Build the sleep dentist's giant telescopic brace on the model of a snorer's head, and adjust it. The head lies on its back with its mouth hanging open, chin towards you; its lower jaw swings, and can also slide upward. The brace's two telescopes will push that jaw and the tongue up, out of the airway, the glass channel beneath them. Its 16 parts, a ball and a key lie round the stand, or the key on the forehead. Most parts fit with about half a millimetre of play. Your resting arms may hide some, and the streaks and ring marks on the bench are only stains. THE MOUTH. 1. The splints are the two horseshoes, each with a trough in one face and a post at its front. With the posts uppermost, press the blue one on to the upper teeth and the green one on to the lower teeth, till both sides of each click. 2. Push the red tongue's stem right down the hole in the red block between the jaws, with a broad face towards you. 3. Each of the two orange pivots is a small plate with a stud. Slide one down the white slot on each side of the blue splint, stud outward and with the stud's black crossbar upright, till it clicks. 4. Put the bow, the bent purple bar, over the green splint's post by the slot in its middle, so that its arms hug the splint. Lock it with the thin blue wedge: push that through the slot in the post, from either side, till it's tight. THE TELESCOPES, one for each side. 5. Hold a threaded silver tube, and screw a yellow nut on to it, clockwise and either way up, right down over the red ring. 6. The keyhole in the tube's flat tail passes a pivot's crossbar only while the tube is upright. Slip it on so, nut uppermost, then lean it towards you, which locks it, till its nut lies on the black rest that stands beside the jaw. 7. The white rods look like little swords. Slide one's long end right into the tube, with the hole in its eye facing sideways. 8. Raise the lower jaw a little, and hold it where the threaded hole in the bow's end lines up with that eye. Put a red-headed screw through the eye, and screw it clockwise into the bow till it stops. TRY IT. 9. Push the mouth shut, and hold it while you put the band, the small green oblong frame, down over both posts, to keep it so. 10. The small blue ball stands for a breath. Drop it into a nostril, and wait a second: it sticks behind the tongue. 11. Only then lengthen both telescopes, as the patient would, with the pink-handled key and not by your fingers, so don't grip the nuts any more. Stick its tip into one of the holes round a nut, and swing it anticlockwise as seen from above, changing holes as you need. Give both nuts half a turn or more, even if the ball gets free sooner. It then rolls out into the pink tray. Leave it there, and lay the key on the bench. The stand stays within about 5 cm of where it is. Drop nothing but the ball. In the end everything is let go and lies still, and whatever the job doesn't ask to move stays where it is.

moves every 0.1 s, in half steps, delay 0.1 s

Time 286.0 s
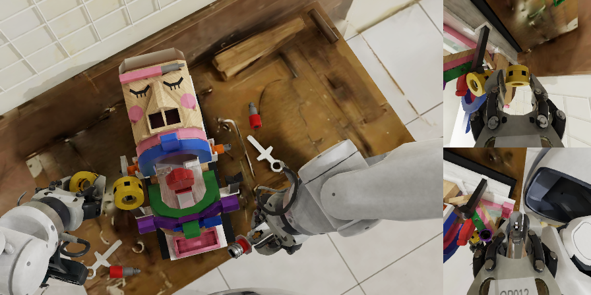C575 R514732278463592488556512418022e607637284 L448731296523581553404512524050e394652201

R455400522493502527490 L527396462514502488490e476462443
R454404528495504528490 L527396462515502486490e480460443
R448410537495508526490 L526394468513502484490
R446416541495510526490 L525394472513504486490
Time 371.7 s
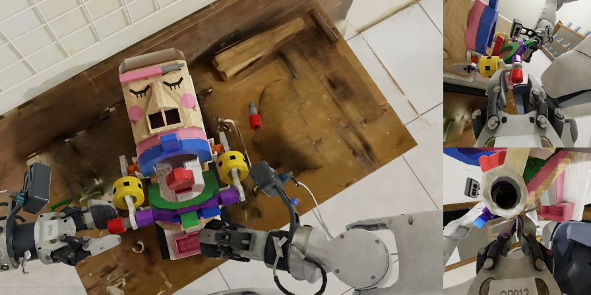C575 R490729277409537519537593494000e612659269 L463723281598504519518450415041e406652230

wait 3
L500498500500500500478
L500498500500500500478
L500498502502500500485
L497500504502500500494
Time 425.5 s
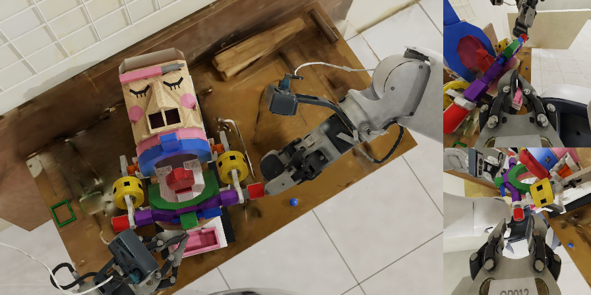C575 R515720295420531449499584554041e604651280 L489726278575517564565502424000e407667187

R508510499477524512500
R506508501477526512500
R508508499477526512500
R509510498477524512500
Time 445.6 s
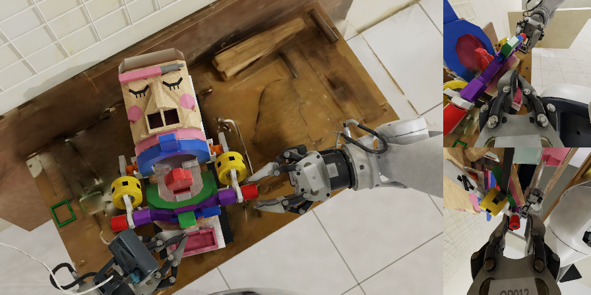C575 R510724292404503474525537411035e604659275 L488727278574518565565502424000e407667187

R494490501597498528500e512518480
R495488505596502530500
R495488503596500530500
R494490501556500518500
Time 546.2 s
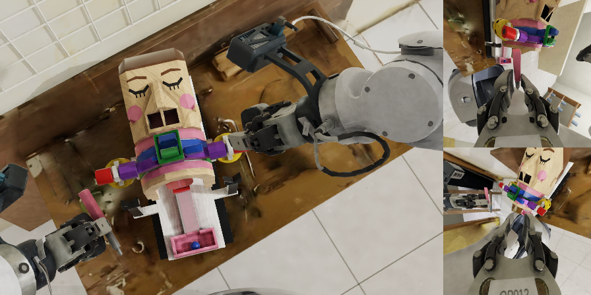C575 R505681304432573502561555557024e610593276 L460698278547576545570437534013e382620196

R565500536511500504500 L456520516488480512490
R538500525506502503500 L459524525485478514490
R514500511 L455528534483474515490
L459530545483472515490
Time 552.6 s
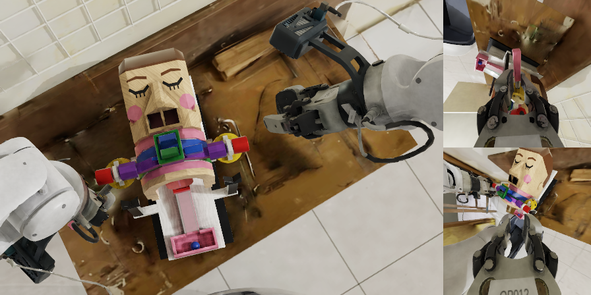C575 R515681309430571506559553561024e618595271 L452726289510599510427500568012e395632231

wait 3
L507500495499486494490
L514502490500470490490
L518504489501464486490
L520504489501466486490e496542465
L518504491501466486490e497548459
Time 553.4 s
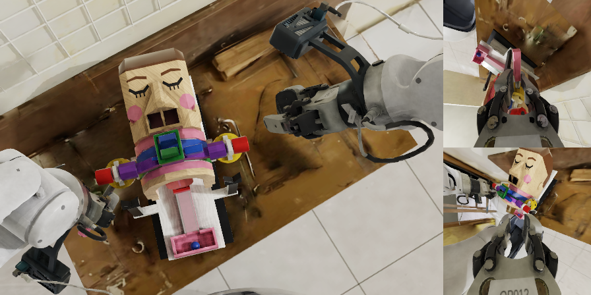C575 R515681309430571506559553561024e618595271 L455726287514598513415506552012e394635228

L524504490499464484490
L524502492501464484490
L523502494503466486490
L521502494501466486490e510552457
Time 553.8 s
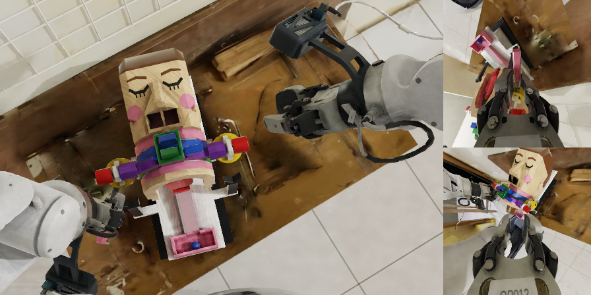C575 R515681309430571506559553561024e618595271 L459727286521596518405515528012e394642221

L523500496501466486490e515560450
L527500499501464482490
L528500501503464482490
L509500498501494496490
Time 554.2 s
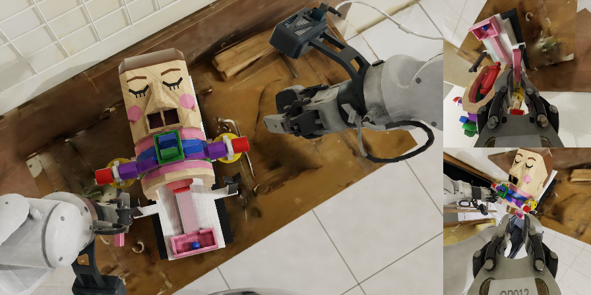C575 R515681309430571506559553561024e618595271 L462727286524594525403524504012e395650214

L494500491499524508490e507514493
L488502486501520508490e505516483
L498508475
L494506477499514504490
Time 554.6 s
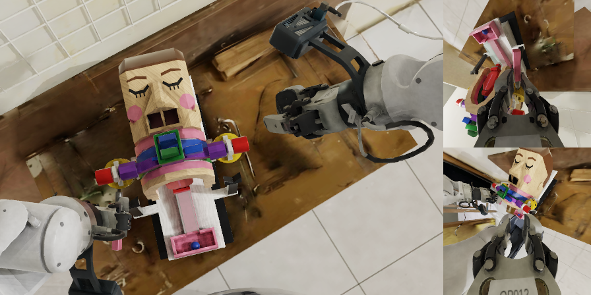C575 R515681309430571506559553561024e618595271 L462727283524594523403522510012e396653211

L482502489498524510490
L476498500499530514490e497492508
L473498505499534514490e498494510
L476498510500534512490
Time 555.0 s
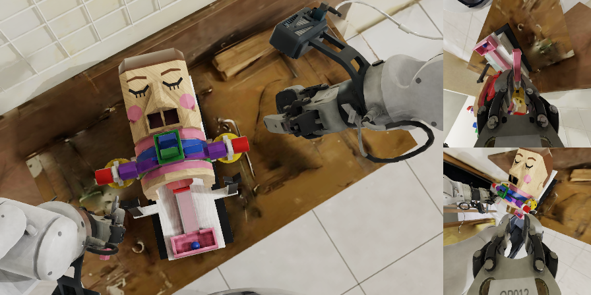C575 R515681309430571506559553561024e618595271 L458728280521596518405516527012e395651211

L475496514502534513490
L475496512501534514490
L475496514499534514490
L477496516499534514490
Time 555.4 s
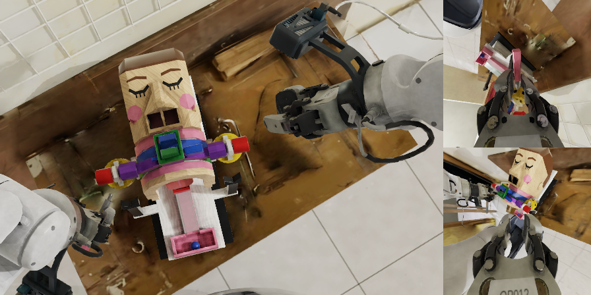C575 R515681309430571506559553561024e618595271 L453727282516598513414508550012e395649214

L478494518502534513490
L481494517502534513490
L480496519502534513490
L484496521502536513490
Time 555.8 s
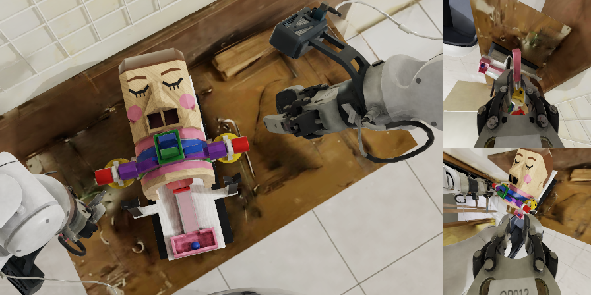C575 R515681309430571506559553561024e618595271 L448726285510599510428500569012e395646218

L484494521502536513490
L486492522502534513490
L485494524502534513490
L489494524502536513490
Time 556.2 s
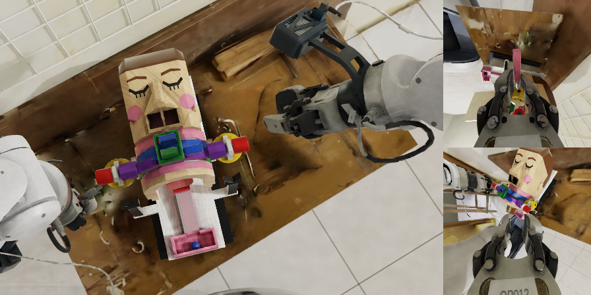C575 R515681309430571506559553561024e618595271 L445725289504599509448494585012e395644223

L489494524502536513490e505478529
L493494527502536511490e505476529
L491492529504536513490
L493492527504534511490
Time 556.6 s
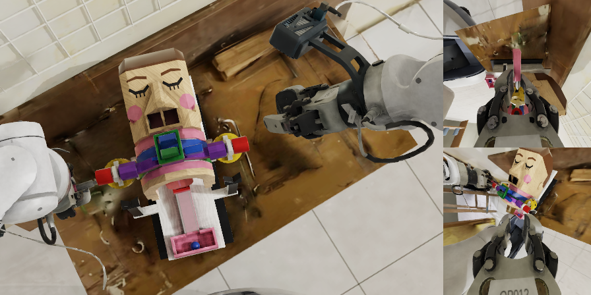C575 R515681309430571506559553561024e618595271 L442724294498599510472489595012e396641227

L497494526502534511490
L497494526502536511490
L501494527502536509490
L501494527502536509490
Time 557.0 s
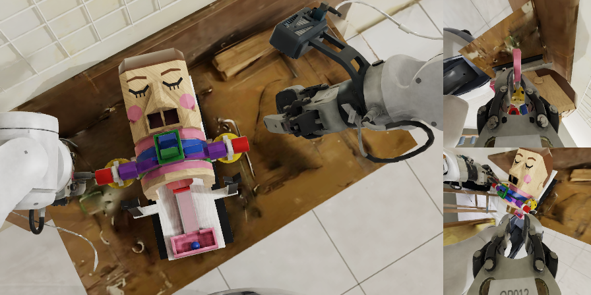C575 R515681309430571506559553561024e618595271 L441722299494599514498486599012e398639231

L503494527502536511490e509470530
L507494526500536510490e510464534
L503492527502536511490
L504494523502532509490
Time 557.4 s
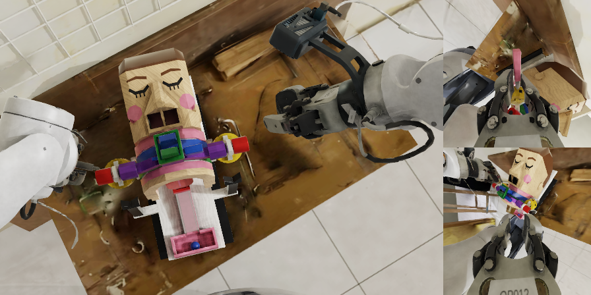C575 R515681309430571506559553561024e618595271 L442721305492598518528485595012e399634237

L507496518501526506490
L507496516501522506490e509462528
L500496510501514504490e508460524
L498498510501514504490
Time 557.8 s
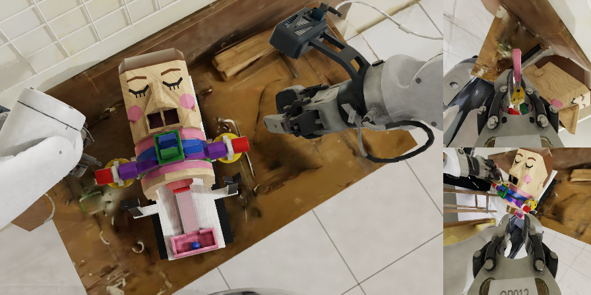C575 R515681309430571506559553561024e618595271 L443720308492598520542485590012e401630240

L502498511501518506490
L506498511499520506490
L506498511499518504490e514462525
L501498508501510504490e511468518
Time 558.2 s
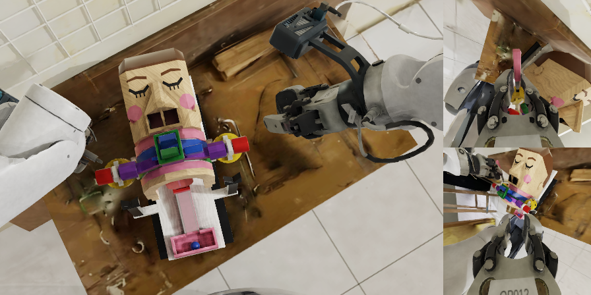C575 R515681309430571506559553561024e618595271 L445720310492598521552486585012e402627242

L495498505
hold
hold
hold
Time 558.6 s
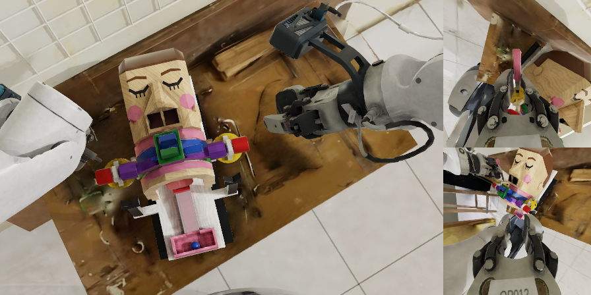C575 R515681309430571506559553561024e618595271 L444720311491597521554487583012e403623244

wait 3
L505502495498496498490
L508504491499494496490
L507504493
L507502493e510472514
L507502493e513464519
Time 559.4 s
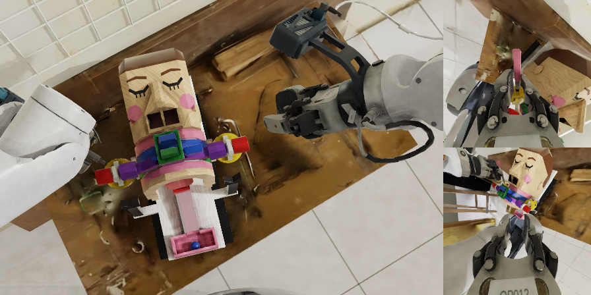C575 R515681309430571506559553561024e618595271 L446720309492598521552486584012e403623244

L503500494
L505502493
L510502492e512478514
L509502494e515472517
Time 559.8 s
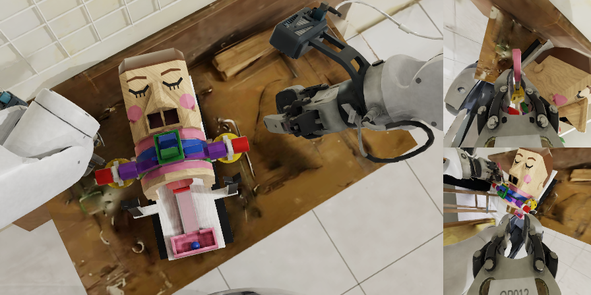C575 R515681309430571506559553561024e618595271 L447721308492597521552486584012e405619247

hold
hold
hold
hold
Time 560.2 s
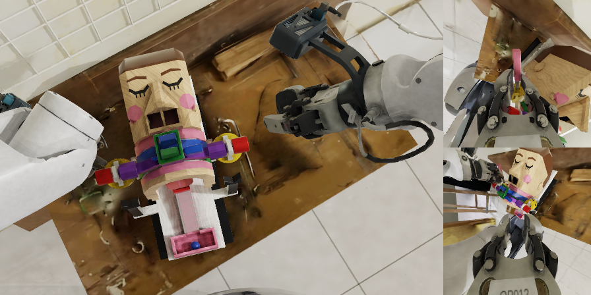C575 R515681309430571506559553561024e618595271 L448721308492597521552486584012e406616248

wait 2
L497502493500482498490
L493504484499468496490
L491504480499464494490
L491504482499464494490
L493504480498466491490e491500492
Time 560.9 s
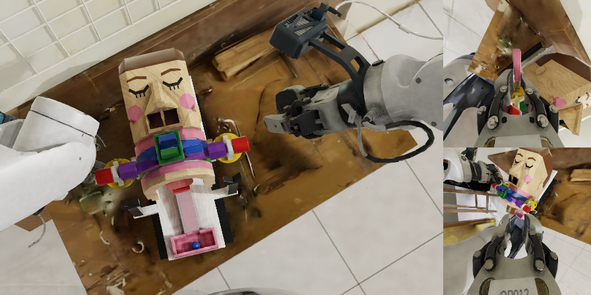C575 R515681309430571506559553561024e618595271 L447721304491598518529485595012e405617247

L495504481498466491490e492502490
L491504480497464493490
L496506479498464491490
L500506478498466489490
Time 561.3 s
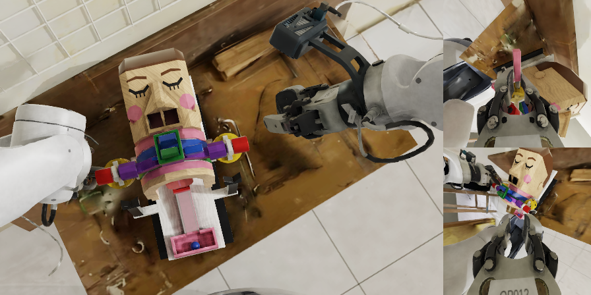C575 R515681309430571506559553561024e618595271 L446722301493599514503486599012e403618245

L502506478496466489490
L502506478496464489490
L502506480498464489490
L504506478498466489490
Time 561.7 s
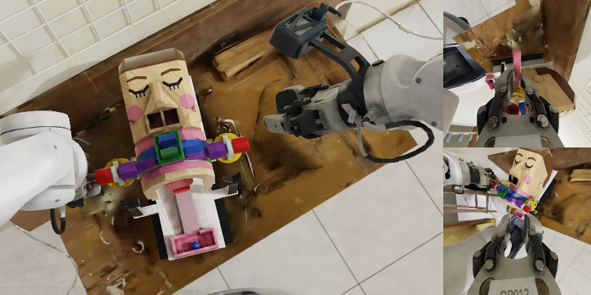C575 R515681309430571506559553561024e618595271 L447723297496599511480488597012e401620243

L506506479496466489490
L508506479496466489490e484528477
L508504479498466489490e485530473
L512506478496464487490
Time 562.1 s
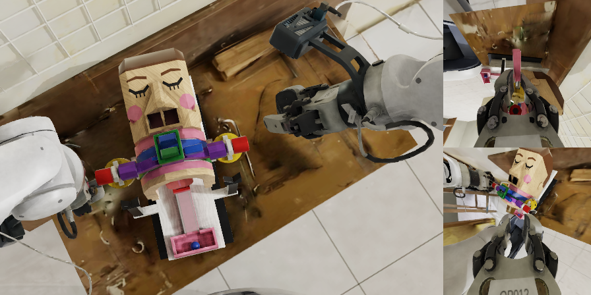C575 R515681309430571506559553561024e618595271 L448724293501600510456492589012e398623239

L514504480496464487490
L513504484498466487490
L513504482498466487490e486534467
L515504483499466486490e486540463
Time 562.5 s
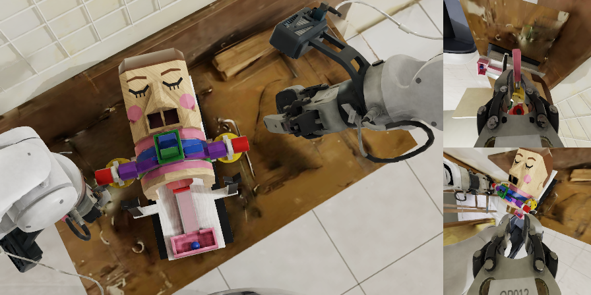C575 R515681309430571506559553561024e618595271 L450725290507599509434498575012e396627235

L517506483499466486490
L519504485499466486490
L519504487499466486490
L518502489499466486490e495544460
